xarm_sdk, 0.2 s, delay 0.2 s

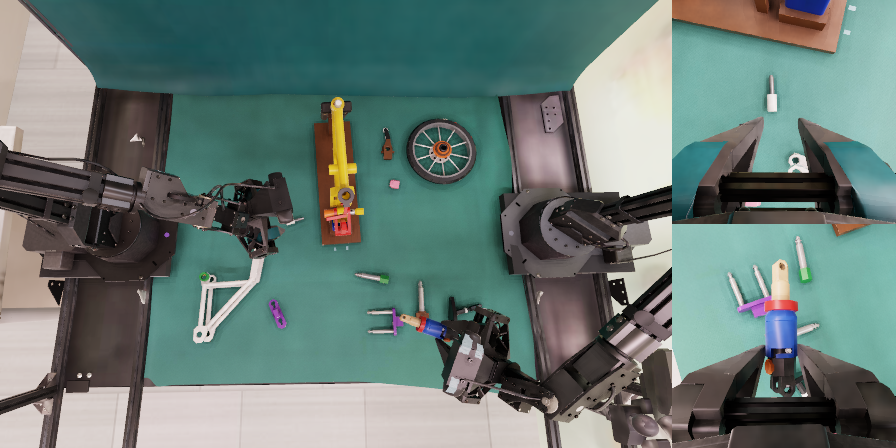R -206 -185 135, 36 41 -84, 91 -34 23, 27. L 18 134 70, 12 -47 -88, -97 -26 1, 30. Camera -150 25 793, 22 -2 -97, 0 -100 2
right.set_servo_cartesian([-206.0, -185.4, 134.9, 164.8, -29.5, 77.4])
right.set_gripper_position(377)
left.set_servo_cartesian([18.4, 134.1, 69.6, 179.4, -28.8, -74.7])
left.set_gripper_position(414)

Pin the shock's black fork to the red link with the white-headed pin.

right.set_servo_cartesian([-206.1, -185.3, 135.1, 164.9, -29.5, 77.4])
right.set_gripper_position(0)
left.set_servo_cartesian([24.5, 142.4, 59.1, 180.1, -26.4, -72.8])
left.set_gripper_position(407)
